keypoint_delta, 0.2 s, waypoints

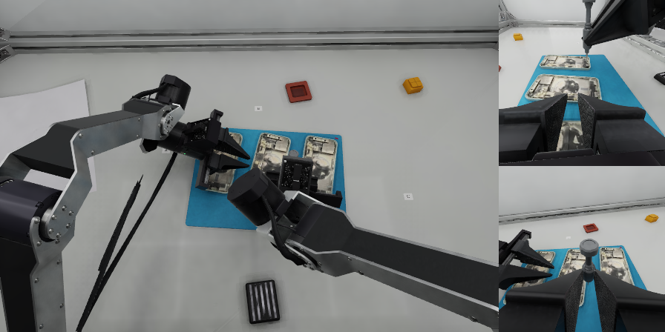R 75 543 239, 11 62 78, 99 1 -15, 16. L -10 596 282, 86 51 -10, -13 3 -99, 19. Camera 636, 0 91 41, 100 0 0

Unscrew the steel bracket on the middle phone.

R488513496524483509492484511 L500500500501500505499500496
